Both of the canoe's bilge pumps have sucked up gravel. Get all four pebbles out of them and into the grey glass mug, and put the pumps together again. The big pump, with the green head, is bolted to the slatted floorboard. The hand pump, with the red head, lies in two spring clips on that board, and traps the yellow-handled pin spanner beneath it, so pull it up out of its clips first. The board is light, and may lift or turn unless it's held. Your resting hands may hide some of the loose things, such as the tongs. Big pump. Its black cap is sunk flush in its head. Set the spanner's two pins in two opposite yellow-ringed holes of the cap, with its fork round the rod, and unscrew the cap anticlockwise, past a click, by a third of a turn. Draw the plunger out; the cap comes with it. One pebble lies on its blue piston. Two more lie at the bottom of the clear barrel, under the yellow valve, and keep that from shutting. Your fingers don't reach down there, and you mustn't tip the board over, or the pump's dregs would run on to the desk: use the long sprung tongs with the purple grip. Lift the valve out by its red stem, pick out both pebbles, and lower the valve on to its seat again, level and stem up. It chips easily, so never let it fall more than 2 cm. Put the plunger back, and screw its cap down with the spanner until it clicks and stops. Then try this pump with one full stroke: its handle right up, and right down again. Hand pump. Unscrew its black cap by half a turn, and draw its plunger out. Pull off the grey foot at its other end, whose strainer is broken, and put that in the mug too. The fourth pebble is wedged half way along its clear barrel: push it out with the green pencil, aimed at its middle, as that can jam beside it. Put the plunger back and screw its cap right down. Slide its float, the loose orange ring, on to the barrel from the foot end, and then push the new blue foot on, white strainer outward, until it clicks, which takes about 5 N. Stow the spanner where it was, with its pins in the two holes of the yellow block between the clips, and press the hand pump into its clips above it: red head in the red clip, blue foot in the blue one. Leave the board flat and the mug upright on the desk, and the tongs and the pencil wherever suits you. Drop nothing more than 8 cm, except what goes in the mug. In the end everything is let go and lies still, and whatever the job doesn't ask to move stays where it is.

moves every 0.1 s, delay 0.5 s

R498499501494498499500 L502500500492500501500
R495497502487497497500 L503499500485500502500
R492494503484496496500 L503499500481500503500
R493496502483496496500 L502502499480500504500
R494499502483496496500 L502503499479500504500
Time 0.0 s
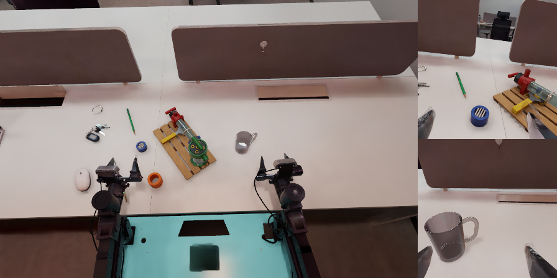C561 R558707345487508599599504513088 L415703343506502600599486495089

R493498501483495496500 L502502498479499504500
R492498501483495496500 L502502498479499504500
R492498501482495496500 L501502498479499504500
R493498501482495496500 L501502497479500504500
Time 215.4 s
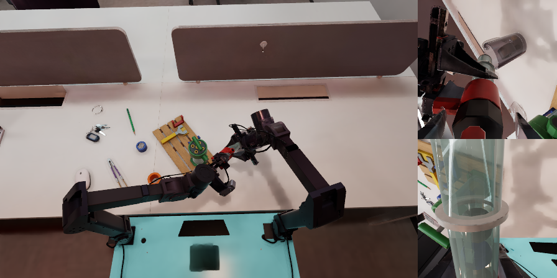C561 R513704347433574508549551429035 L510695337555546570449585485066

L499501500500500500460
L499501500488491486490
L499501500475482472490
L500500500468476463490
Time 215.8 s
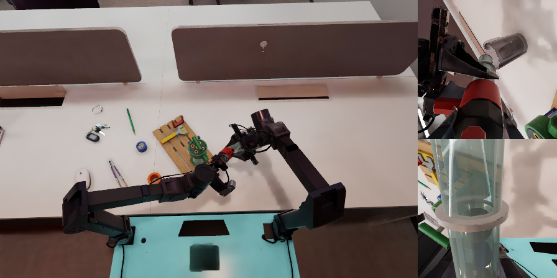C561 R513704347433574508549551429035 L511695337555545570449585486042

L499501500465475461490
L499502500465475460490
L499503499465475460490
L499503499465475460490
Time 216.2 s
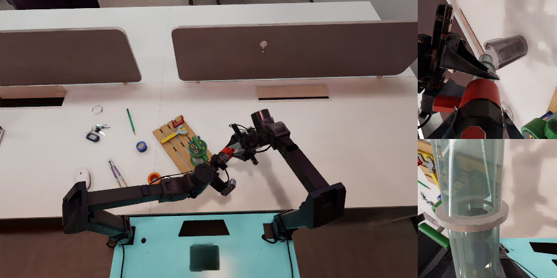C561 R513704347433574508549551429035 L510695337556545570459588476042

L499503499464475460490
L500503499464475460490
L499504499464475461490
L499504499464475461490
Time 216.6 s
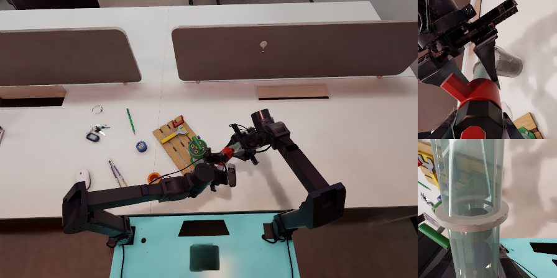C561 R513704347434574508549551429035 L510694337557544570516577439042

L500504498464476461490
R499499499 L500504498464476461490
R498499499 L501504497464476460490
R498499499 L501504497465476460490
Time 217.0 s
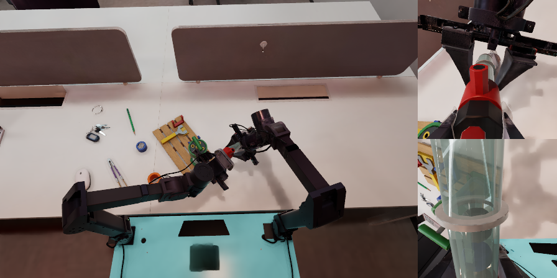C561 R513704347434575508549551429035 L510694338556542571567527431042

R498499498 L501504497465477460490
R498498498 L502503498465477460490
R498499498 L502503497464477459490
R498499498 L503503497476486474490
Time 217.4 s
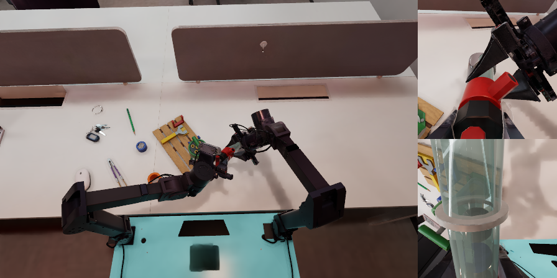C561 R514704348434575508549551429035 L509694338555542572582456463042

R497498498 L503502497489494488490
R497498497 L503502497496500497490
R497498497 L503502497
R497498497 L503502497
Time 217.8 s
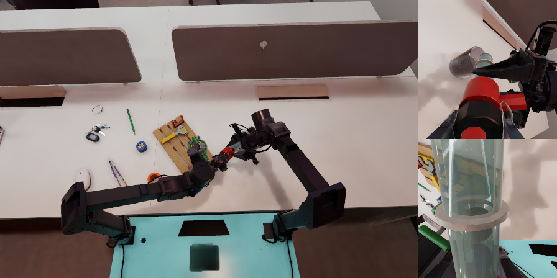C561 R514704348435575509549551430035 L509695338554542573557418505042

R497499497 L503502497
R497499497 L503502497
R497498498 L502502498
R497498498 L502502498
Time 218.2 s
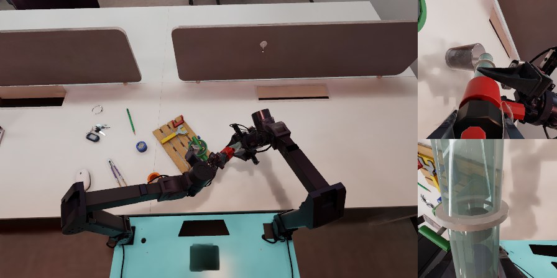C561 R514704348435575509549551430035 L509695338554543573541411521042

R497499497 L502502498
R497498497 L503502497
R497499497 L503502497
R497499497 L502502498
R497498498 L502502498
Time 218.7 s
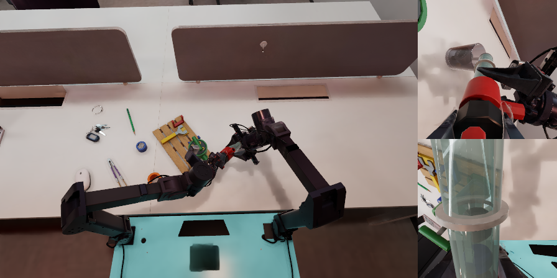C561 R514704348435575509549551429035 L509695338554543573541411522042

R497498498 L494495488
R497498497 L485489477
L484489478
R506503506502503497490 L483488476
R508506509503504495490 L480487474
R508506509503503495490 L482489478
R508507509503503495490 L482490478
R508507508502503494490 L479488476
R508507508502503495490 L481490480
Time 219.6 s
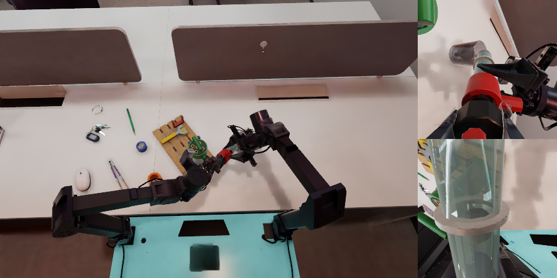C561 R511702345430571504549552430035 L504692332554543572541411522042

R508507508502503495490 L488495491
R508508506501503494490 L492497503502496501490
R508508505501503494490 L498499502507502503490
R509509506501503494490 L503502498511508505490
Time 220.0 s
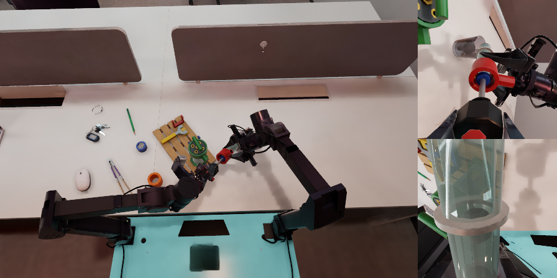C561 R511702345430571505549552430035 L498686323556543571541411522042

R509509506500504494490 L507504494514513507490
R509508506501503494490 L509504493514514508490
R509508506501503494490 L510503493515514507490
R509509506501503494490 L510504494515514507490
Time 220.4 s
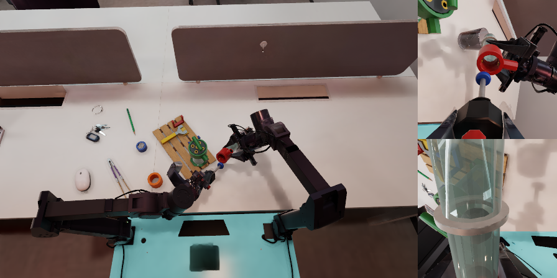C561 R511701346430571505548553431035 L496686317558545568544412520042

R509509506501503494490 L511505496516514507490
R509509506501503494490 L511505497517514507490
R509508506501503494490 L512506498518513506490
R509509506501503494490 L512506499518512506490
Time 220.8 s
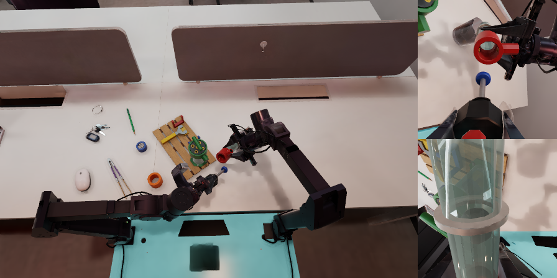C561 R511701346430571505548553430035 L499689315565542563553415502042

R506507504500502496490 L512505500519512505490
R506506504500502496490 L512505501519512504490
R506506504500502496490 L513505503520511504490
R505506503500502496490 L513505503520511504490
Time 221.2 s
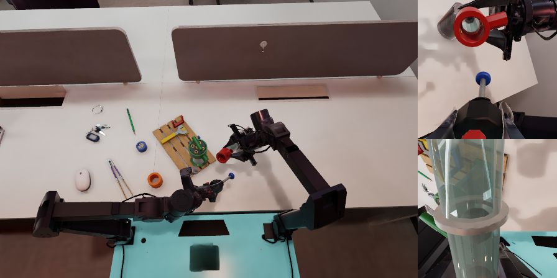C561 R511702346430571506548553430035 L504693311573539555559423476042

R505506503501502496490 L513504504520511503490
R506506503501502496490 L513504504520510503490
R506505504500502496490 L513503505521509503490
R506505503500502496490 L512503507522509503490
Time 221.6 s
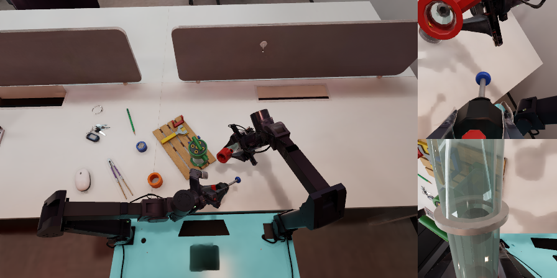C561 R511702346431572506549553430035 L510698310580535548558437448042

R506505503500502496490 L512503509522508502490
R506506503500502496490 L512503509522508501490
R506506503500502496490 L511503510523508501490
R506506503500502496490 L511503510523507501490
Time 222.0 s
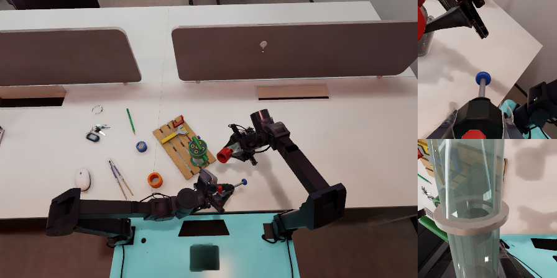C561 R511702346431572506549553430035 L516702311585531542552455427042

R506506503500502496490 L510514510521506500490
R506506503500502496490 L509524509518505500490
R504504502500501497490 L504516507512503499490
R503503501 L502514504507500497490
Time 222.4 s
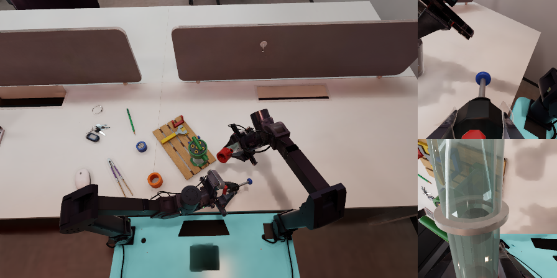C561 R511702346431572506549553430035 L520705313588526539545475414042

R502501501 L501520503504499496490
R501501501 L499531503502498498490
L499517503502498497490
L499511504502498496490
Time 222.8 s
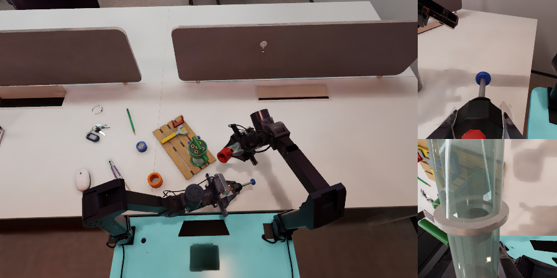C561 R512703347433574507549552430035 L523714315591523535536496407042

L500511504502498496490
L499514504502498498490
L499509504502498498490
L499505504502498498490
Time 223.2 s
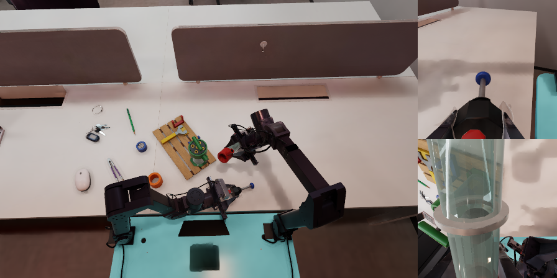C561 R513703347433574507549551430035 L524726315591522534535499406042

L499504504502498498490
L499503504502498498490
L499502503501498498490
L499501503501498498490
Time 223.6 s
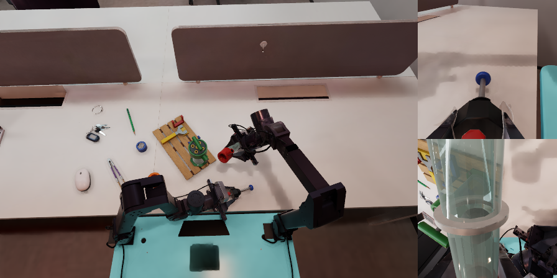C561 R513704347434574507550551430035 L524732315592521534535499406042

L499503503501498498490
L498505503
L498503503
L497504503
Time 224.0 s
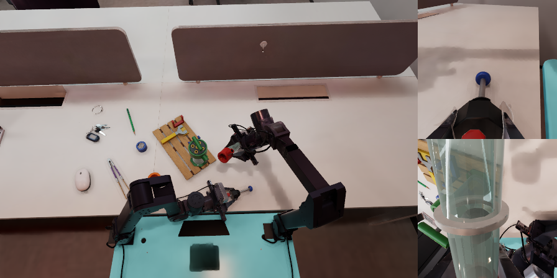C561 R513704347434575507550551430035 L524736315592521534535499406042

L497504503
L497504503500498502490
L497504503500498502490
L497504503500498502490
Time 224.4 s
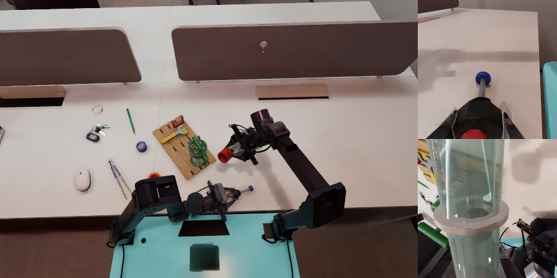C561 R513704347434575507550551430035 L524736316592517534535499406042

L497504503500497502490
L497504503500497502490
L497504504500497502490
L496504504500497502490
L496504504500497502490
L496504504500498502490
L496504504500498502490
L497504503500497502490
L497504503500497502490
L496504504500497502490
L496504504500497502490
L496504504500497502490
L496504504500497502490
L496504504500497502521
L496504504500497502521
L496504504500497502518
L499499502
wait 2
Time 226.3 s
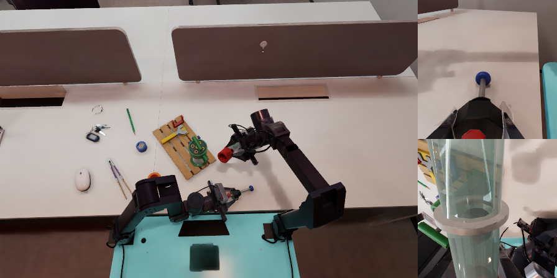C561 R513704347434575507550551430035 L524736316593517534535499406043

L500498500
L500498500
L501498501
L501483501
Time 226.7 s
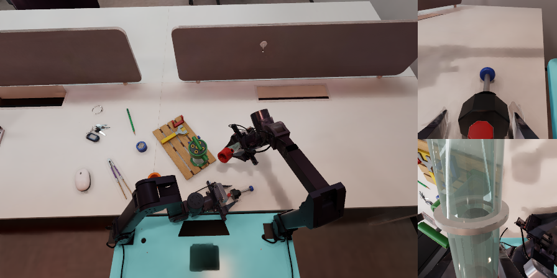C561 R513704347434575507550551430035 L523738317591519536537499407062

L501468500
L493461504500498500500
L484466507499496502500
L475481513497493504468
L469493517496491505468
L465499519495490505481
L477499513496493503500
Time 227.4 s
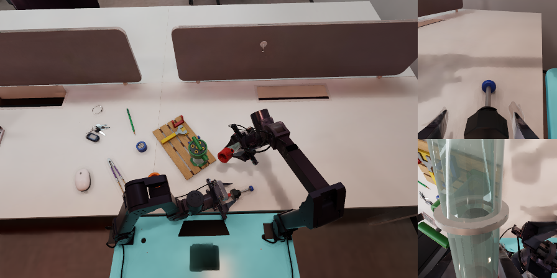C561 R513704347434575507550551430035 L523730317591518537538499407062

L478498513497493503500
L472498515496492503500
L466496518496490503500
L477499513497493503500
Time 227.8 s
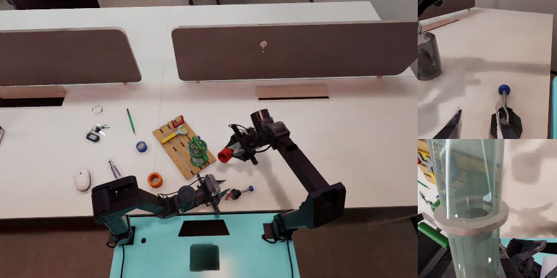C561 R513704347434575507550551430035 L511722322586524545547498412031

L477500513497493503500
L472501516496491503500
L467500520495489503500
L478501513496492503500
